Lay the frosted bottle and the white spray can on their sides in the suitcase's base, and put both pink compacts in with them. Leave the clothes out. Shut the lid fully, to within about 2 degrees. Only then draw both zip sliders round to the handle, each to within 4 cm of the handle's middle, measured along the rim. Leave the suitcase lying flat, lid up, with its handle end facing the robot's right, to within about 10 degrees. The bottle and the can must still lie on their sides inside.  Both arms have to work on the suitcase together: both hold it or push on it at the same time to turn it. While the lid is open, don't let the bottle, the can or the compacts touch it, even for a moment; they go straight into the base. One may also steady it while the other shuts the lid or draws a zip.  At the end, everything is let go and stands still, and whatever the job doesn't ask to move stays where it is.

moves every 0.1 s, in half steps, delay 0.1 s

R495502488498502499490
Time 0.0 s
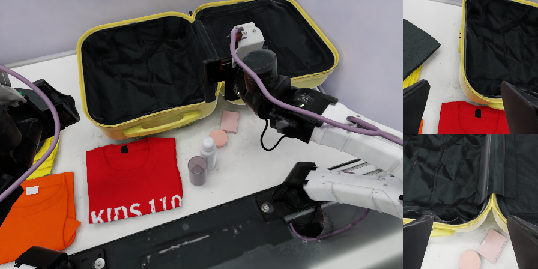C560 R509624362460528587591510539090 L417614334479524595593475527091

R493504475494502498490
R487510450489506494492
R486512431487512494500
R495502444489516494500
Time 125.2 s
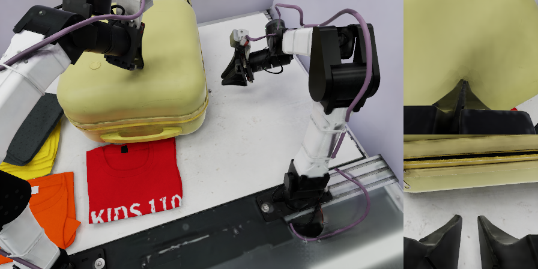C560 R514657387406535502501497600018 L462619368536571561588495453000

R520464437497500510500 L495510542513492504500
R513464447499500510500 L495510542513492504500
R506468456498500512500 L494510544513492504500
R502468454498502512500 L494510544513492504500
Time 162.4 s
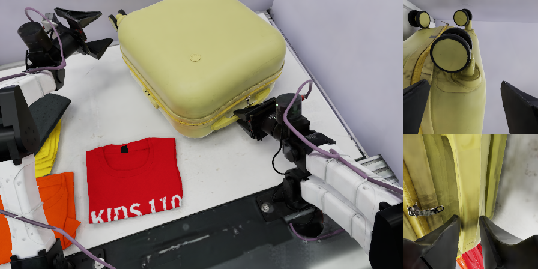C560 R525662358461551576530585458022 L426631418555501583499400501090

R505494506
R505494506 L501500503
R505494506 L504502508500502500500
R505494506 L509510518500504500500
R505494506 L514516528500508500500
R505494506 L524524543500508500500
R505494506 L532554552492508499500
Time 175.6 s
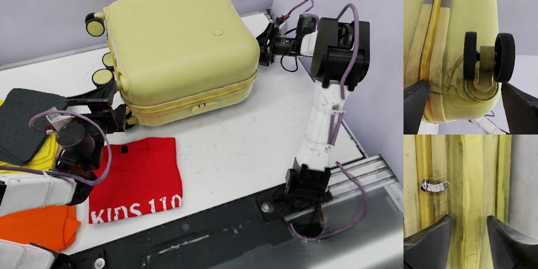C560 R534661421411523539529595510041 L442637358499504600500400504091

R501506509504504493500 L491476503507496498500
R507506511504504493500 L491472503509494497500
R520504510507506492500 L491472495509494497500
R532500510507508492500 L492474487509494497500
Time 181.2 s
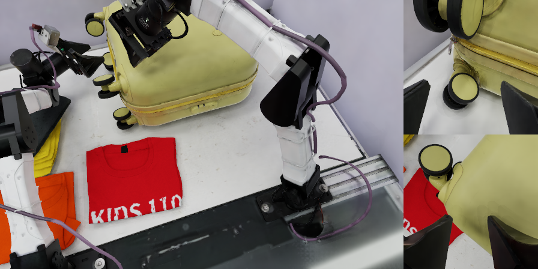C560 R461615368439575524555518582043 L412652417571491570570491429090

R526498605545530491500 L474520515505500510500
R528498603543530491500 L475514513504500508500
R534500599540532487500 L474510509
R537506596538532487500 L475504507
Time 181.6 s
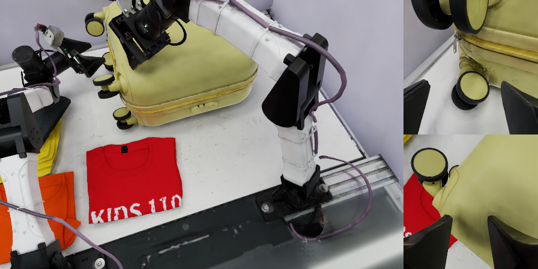C560 R459617370438574526554517582043 L411654420574493567567499426090

R537512594536532486500 L476504503
R540516592536532484500 L476502503498494499500
R542520593535532482500 L476502503499494497500
R542522593533532481500 L476500503499494497500
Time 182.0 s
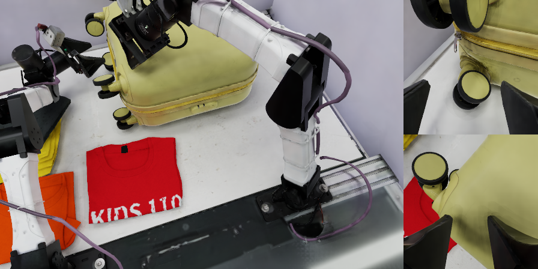C560 R458618370436571528554517582043 L411655420574494567567499426090

R541522590531532481500 L478498503501494498500
R542522591531532481500 L484498503
R542522591530532478500 L495498503
R542522591530532478500 L501498503
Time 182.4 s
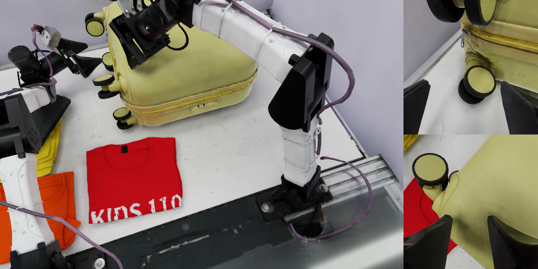C560 R458617370435571528554516583043 L408655420573494568568499427090

R542522591530532478500 L503498503
R542522591530532478500 L503496503
R541522589530532478500 L504496501
R540522580526532479500 L506496502
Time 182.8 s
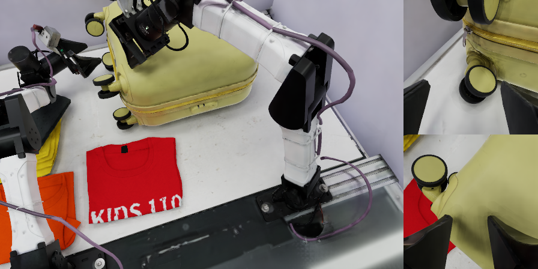C560 R458617371435570530554515583043 L408655420572494569569498428090

R542522572521532479500 L506496502
R544520560517530478500 L504498499
R545520550513528479500
R542520539510524480500
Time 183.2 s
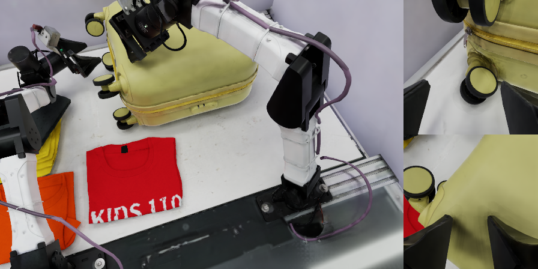C560 R457618376436568537557509582043 L407655420572493569569499428090

R541520530508522482500
R536518524505520483500
R534518519505518483500
R531518516503516484500
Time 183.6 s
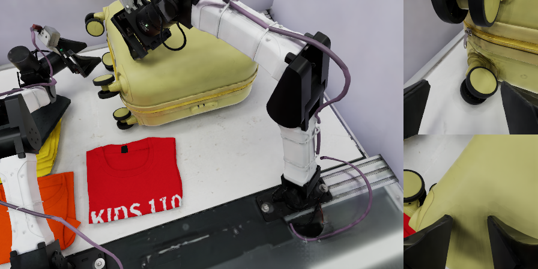C560 R459618379439568541560506580043 L407655420572493569569499428090

R531516514503516484500
R531516514503516484500
R531516514503516484500
R531516514503516484500
R531516514503516484500
R531516514503516484500
R531516514503516484500
R531516514503516484500
R531516514503516484500
R531516514503516484500 L500500500500500500460
R529518513503516484500 L500502500500500500460
R527518513503516484500 L504500501500500500460
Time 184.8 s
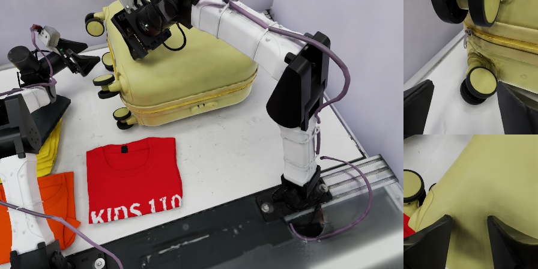C560 R459618379439568541560506580042 L407655420572493569569499428066

R524520512503516484500 L506500502500500500472
R520520509503516484500 L513498506500500500476
R517522507503516484500 L517496512500500500488
R513522504503514484500 L526494517
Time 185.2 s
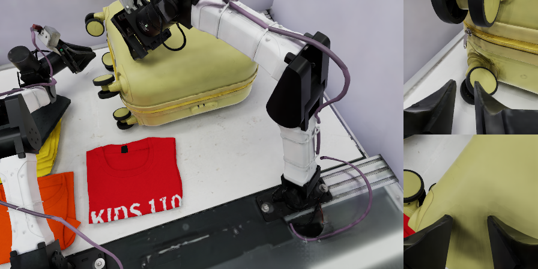C560 R459618379439568541560505580042 L408655420572493569569499428025

R510524503502514486500 L530492524
R508524502502514486500 L530492531
R506526500500514487500 L528494532
R504526499500512487500 L525500533
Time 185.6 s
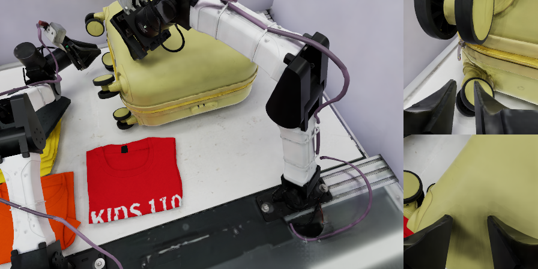C560 R459618379441568543561503579042 L413653422573492568568500427024

R504526499499512489500 L523502534496496501500
R504526499499512489500 L514502528
R504526499497510491500 L513502525
R504524499497510491500 L512504523
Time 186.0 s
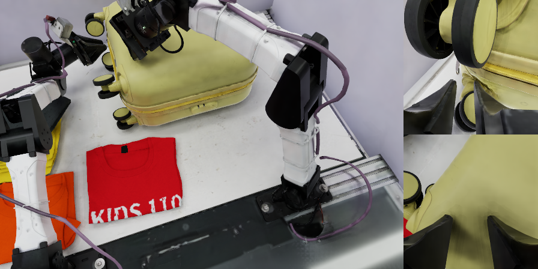C560 R458618379442568544562502579042 L417652426573493568568499427024

R504524499497510491500 L509502524
R504524499497510491500 L509502519
R504524499497510491500 L511504518
R504524499497510491500 L510502520
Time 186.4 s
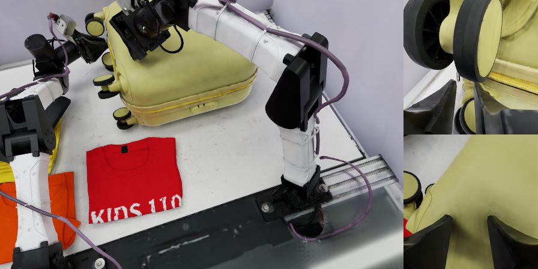C560 R458618379442568544562502579042 L418652428573493568568498427024

R504524499497510491500 L509500519
R504524499497510491500 L509500518
R504526499497510491500 L508502515
R504524499497510491500 L505502512
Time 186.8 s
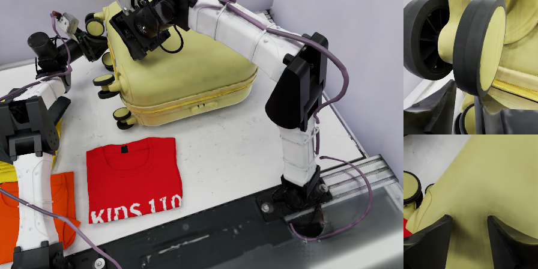C560 R458618379442568544562502579042 L420652430573493568568498427024

R504524499497510491500 L501502511
R504524499497510491500 L501500509
R504524499497510491500 L501500509
R505524497497510491500 L500500506
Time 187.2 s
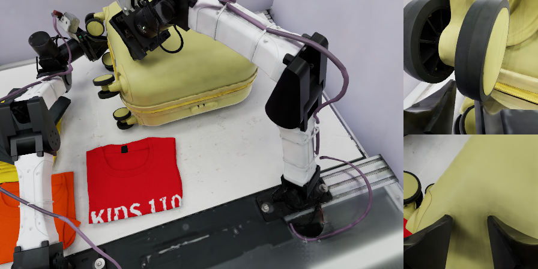C560 R458618379442568544562502579042 L420652430573494569569498427024

R504524499497510491500 L501500504
R504524499497510491500
R504524499497510491500
R504524499497510491500
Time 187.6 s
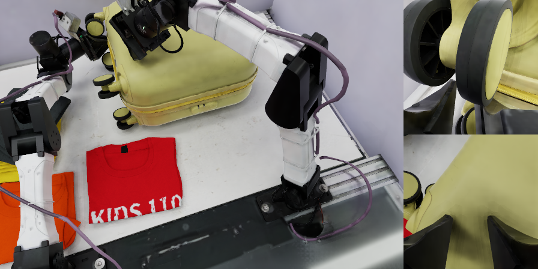C560 R458618379442568544562502579042 L420652431572494569569499428024

R505524497497510491500
R504524499497510491500
R504524499497510491500
R505524497497510491500
R505524497497510491500 L500498500500500500476
R504526499497510491500 L500498500500500500476
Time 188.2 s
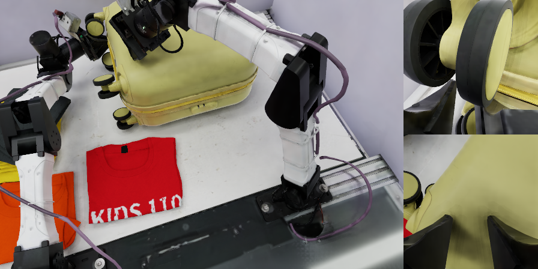C560 R458618379442568544562502579042 L420652431572494569569499428020

R504524499497510491500 L500498500500500500485
R504524499497510491500
R505524497497510491500
R505524497497510491500
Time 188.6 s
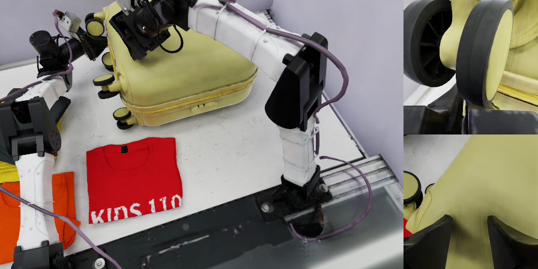C560 R458618379442568544562502579042 L420652431572494569569499428005

R504524499497510491500
R504524499497510491500
R504524499497510491500
R505524497497510491500
R505524497497510491500
R504524499497510491500
R504524499497510491500
R504524499497510491500
R505524497497510491500
R505524497497510491500
R505524497497510491500
R504524499497510491500
R504524499497510491500
R505524497497510491500 L500500494500504500496
R505524497497510491500 L497502489499508502496
R505524497497510491500 L498504472497518503496
R504524499497510491500 L499506456496528505496
R504524499499510491500 L507506431496538505496
R505524497499510491500 L512510409494544505496
R505524497499510491500 L521510395494542505496
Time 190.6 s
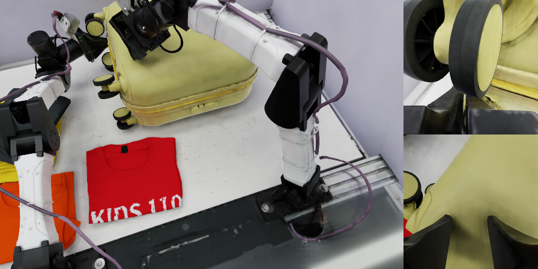C560 R458618379442568544562502579042 L420652428576495565565500424005

R504524499497510491500 L529510388493540502496
R505524497497510491500 L534510385496534501496
R505524497497510491500 L537508384496530501496
R504524499497510491500 L539508382494524500496
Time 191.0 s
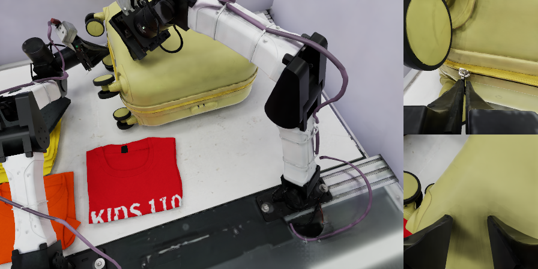C560 R458618379442568544562502579042 L423653417582495558558502418005

R505524497497510491500 L539508384494522500496
R505524497499510491500 L539508384494520500496
R505524497497510491500 L538506386494520500496
R504524499497510491500 L538506386494518500496
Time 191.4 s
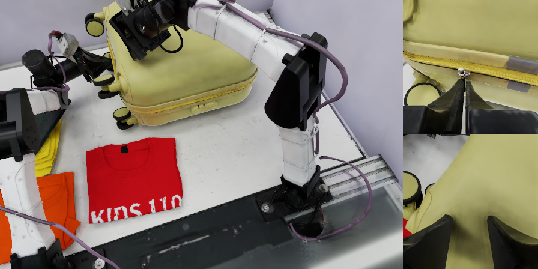C560 R458618379442568544562502579042 L427653405583495556556501417005

R505524497497510491500 L538506386494518500496
R505524497497510491500 L538506386496518501496
R505524497497510491500 L538506386496516501496
R505524497497510491500 L538506386496516501496
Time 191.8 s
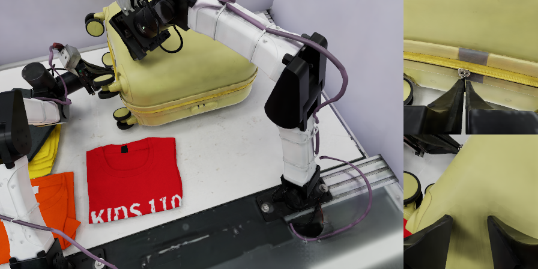C560 R458618379442568544562502579042 L431653393583496555555501417005

R505524497497510491500 L540506387496514501496
R505524497497510491500 L540504387497508501496
R505524497497510491500 L539504389497504501496
R504524499497510491500 L539504391497494501496
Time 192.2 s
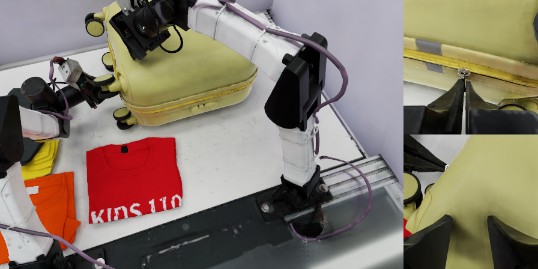C560 R458618379442568544562502579042 L435653380583496556556500417005

R504524499497510491500 L538504394497488501496
R505524497497510491500 L539504397497478501496
R505524497497510491500 L542504402497472501496
R505524497497510491500 L545504410497466503496
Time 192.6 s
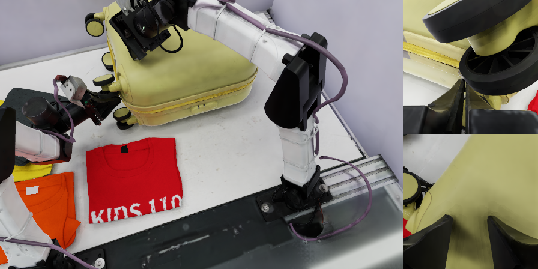C560 R458618379442568544562502579042 L439653367575497566566499425005

R505524497497510491500 L548504415496462505496
R505524497497510491500 L556504423496458505496
R505524497497510491500 L560504429496456505496
R505524497497510491500 L566504443497456503496
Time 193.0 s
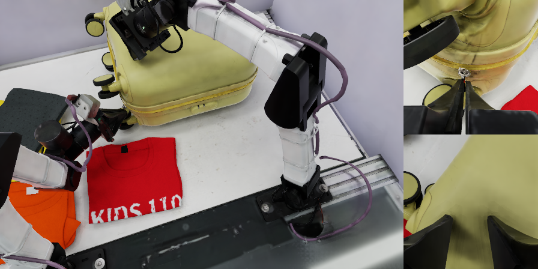C560 R458618379442568544562502579042 L445653356559500581581499441005

R505524497497510491500 L568502452495456503496
R505524497497510491500 L567504467493458502496
R505524497497510491500 L565504479491458503496
R505524497497510491500 L564504491489462503496
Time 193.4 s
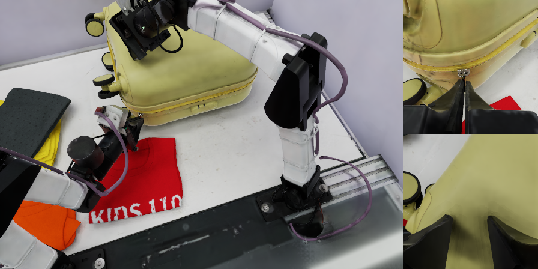C560 R458618379442568544562501579042 L457653351540503592592500460005

R505524497497510491500 L568504498487464502497
R505524497497510491500 L565504506487472500497
R505524497497510491500 L560504509490478499497
R505524497497510491500 L556504509493484496497
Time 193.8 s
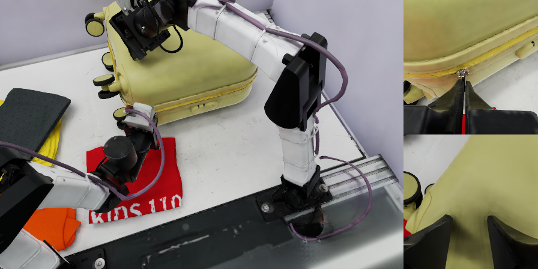C560 R458618379442568544562501579042 L467653352521509597598503479005

R505524497497510491500 L540502506495492494497
R505524497497510491500 L536502505495496494497
R505524497497510491500 L532502504498500493497
R505524497497510491500 L536502505498500493497
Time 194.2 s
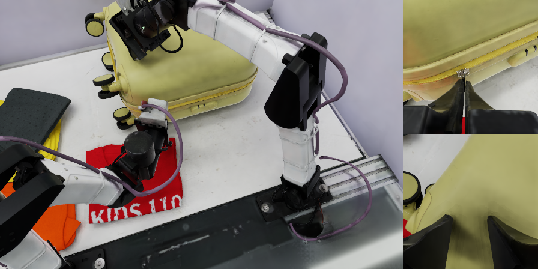C560 R458618379442568544562501579042 L471653353515511598599504484005

R505524497497510491500 L536502505498502493497
R505524497497510491500 L532502504498502493497
R505524497497510491500 L532502506498504493497
R505524497497510491500 L532502506500504494497
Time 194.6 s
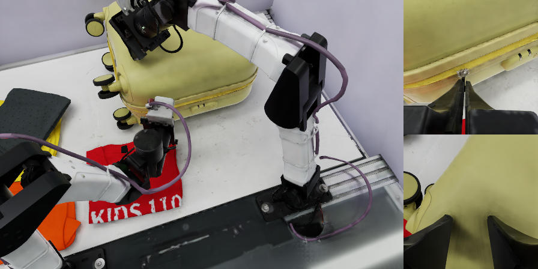C560 R458618379442568544562501579042 L475653354513511598599504486005

R505524497497510491500 L530502505500504494497
R505524497497510491500 L522502503500504494497
R505524497497510491500 L516502501500504494497
R505524497497510491500 L513502500500504494497
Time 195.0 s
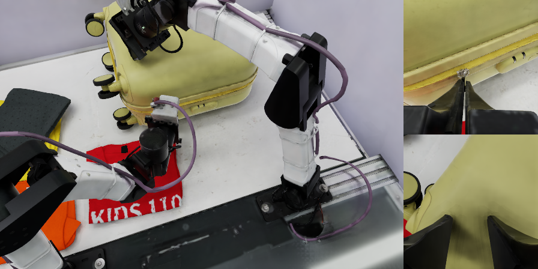C560 R458618379442568544562501579042 L477653355513511598599504486005

R505524497497510491500 L513502500500504494497
R505524497497510491500 L513502500500504494497
R505524497497510491500 L513502500500504494497
R505524497497510491500 L511502499499504496497
R505524497497510491500 L509502499
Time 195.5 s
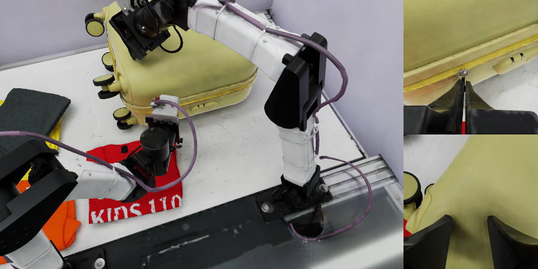C560 R458618379442568544562501579042 L478653355513511598599502486005

R505524497497510491500 L507502498
R505524497497510491500 L507502498
R505524497497510491500 L505502497
R505524497497510491500 L505502497
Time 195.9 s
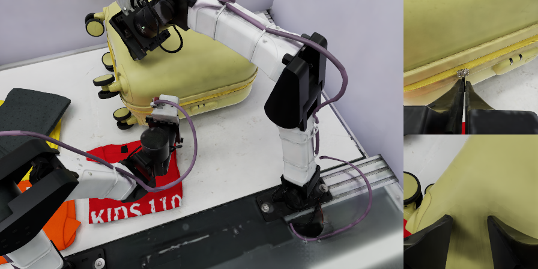C560 R458618379442568544562501579042 L478653355513511598599501486005

R505524497497510491500 L505502497
R505524497497510491500 L505502497
R505524497497510491500 L505502497
R505524497497510491500 L505502497
R505524497497510491500 L505502497
R505524497497510491500 L503502499
R505524497497510491500
R505524497497510491500 L503502499
R505524497497510491500
R505524497497510491500
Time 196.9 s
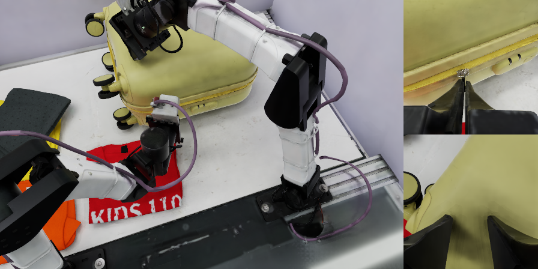C560 R458618379442568544562501579042 L478653355514511598599501486005

R506518495497510491492 L501502498500502500527
R508510496497510491492 L501502498500502500527
R511492491496510492494 L499502497500500500523
R513474485496508492500 L480496504502488501500
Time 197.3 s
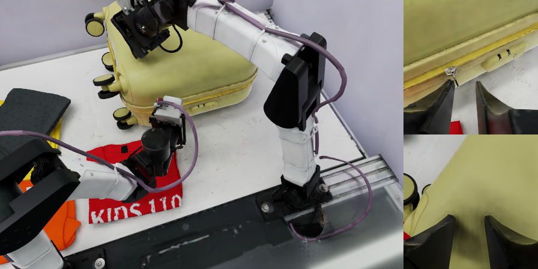C560 R459618380444569546563500578035 L482654354521512597598500478030

R522454476497508495500 L470492501502484501500
R533434469499510497500 L468492496502484501500
R558428455505514504500 L466486481502486501500
R575422448512518510500 L464480468502488501500
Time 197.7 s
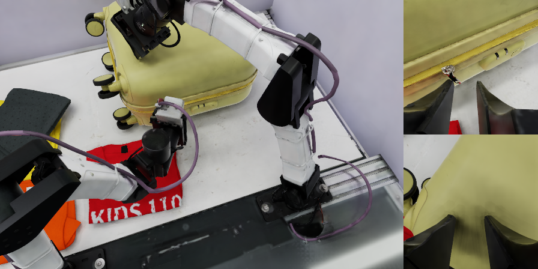C560 R461618378447574543563500577035 L482654354521512597598501479031

R562422457514516515500 L467474471503488499500
R571424453517520518500 L460454475503490497500
R565424462524522524500 L448446479503490497500
R569428461529524528500 L439448474501492498500
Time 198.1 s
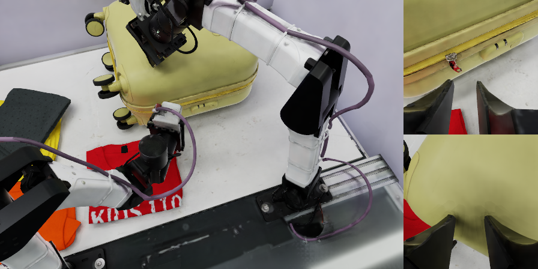C560 R471618371451575544567500575035 L480653349521513597598502478031

R579428456529524528500 L430442476498496499500
R569416467535526534500 L421440485496498501500
R565408472539526537500 L411444489493500502500
R558406474542526540500 L409448488490502505500
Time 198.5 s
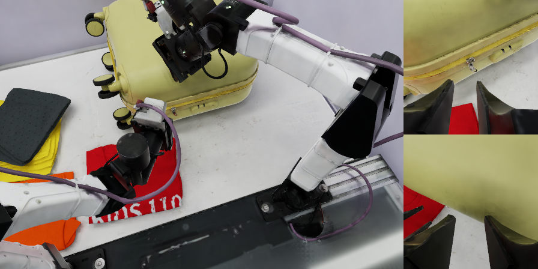C560 R486623363456575549572497569035 L472643346522512597597500478031

R552408475542526540500 L414456485487506507500
R548416475540524540500 L415464484484508510500
R529416488535522536500 L437484486486506510500
R516428490535522536500 L441480488486508510500
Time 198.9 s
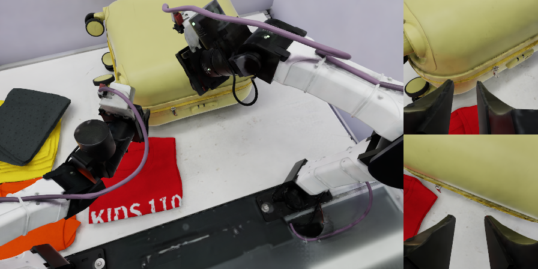C560 R497622356456568559577495563035 L459632345524514596597498476031

R505438491537522537500 L442468490489510509500
R505456483537524537500 L425448493491508510500
R502442492533522536500 L439440495496506505500
R486444498535524541500 L446436491496510505500
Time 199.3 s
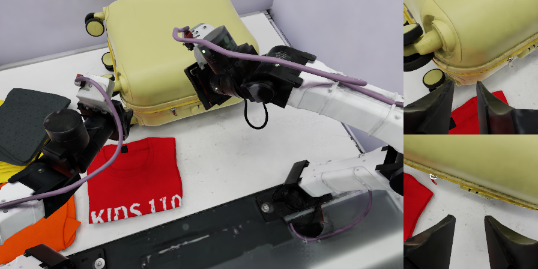C560 R501627352458564565580492559035 L450629344527521594596498473031

R468456500537526541500 L448446492493512508500
R461476492537526541500 L437448495491512510500
R455482490539528542500 L451440503493512508500
R451474497539530548500 L472442510493516508500
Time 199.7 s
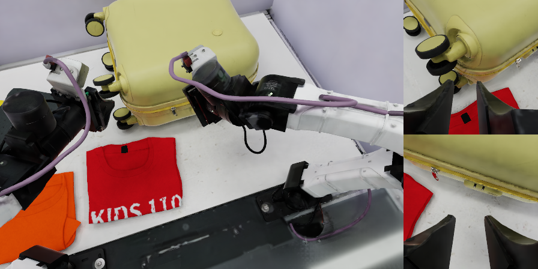C560 R499636347460558571582488556035 L442621344531524592595498469031

R446476500541532551500 L489450515493520508500
R444484497539532550500 L510466535491520510500
R444484493538532552500 L525478548491520510500
R446480491535532555500 L537480554491520510500
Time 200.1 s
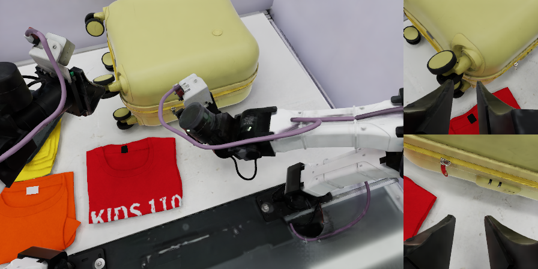C560 R494648343463548579585483550035 L441613348539528588592498460031

R448466498532530556500 L546480559493518510500
R452458506529528555500 L553474559497518510500
R453454508527526555500 L558472560499518510500
R460444506522522551500 L539478544499512508500
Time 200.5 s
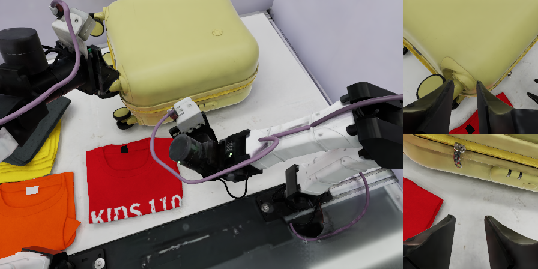C560 R489657342466538586589482543035 L449611358547534581587497451031

R463440509518518548500 L536480545499510508500
R467434513517516547500 L539482548499510508500
R465436516516514543500 L552476561501514509500
R473440512513512538500 L541482549502512507500
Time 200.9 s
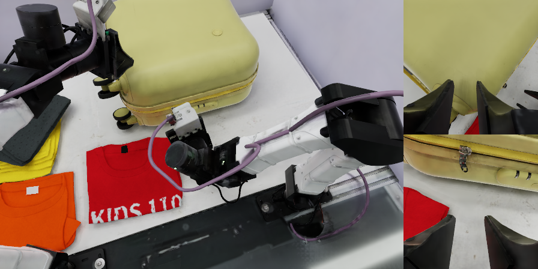C560 R486659342467531589591487538035 L457609366552537577583497445031

R475436513513510533500 L541490544499512508500
R479432514511510533500 L540488546499512508500
R482434517511512531500 L555478559502514507500
R483438514510510528500 L544484546502512507500
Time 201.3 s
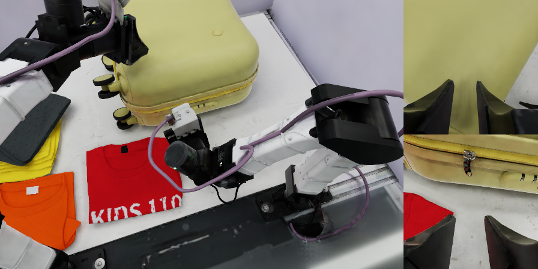C560 R484659344466529590592489538035 L465608375557539572579498439031

R482438509508510528500 L544496541500512506500
R483438507508508528500 L543498543498512508500
R484438505508508528500 L552490554502514507500
R484438505508508528500 L558502556502516507500
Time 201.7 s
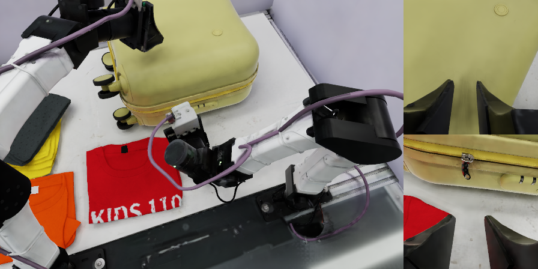C560 R484659344467528590592489537035 L474607383562540568575498433031

R482438505508508528500 L553520544498514506500
R484440503509508526500 L533518529498510506500
R487446502507506523500 L521522521500506506500
R487454502505504518500 L512518514503502505500
